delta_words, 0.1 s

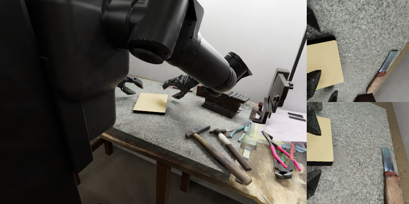R 87 493 979, -51 66 54, 77 64 -6, 64. L -77 492 998, 71 66 23, 70 -64 -31, 65. Camera 537, 0 49 87, 100 -1 0

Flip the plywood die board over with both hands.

R left 11 down 13 away 8 tipaway 0 close 1 L right 11 down 14 away 5 tipaway 0 close 1
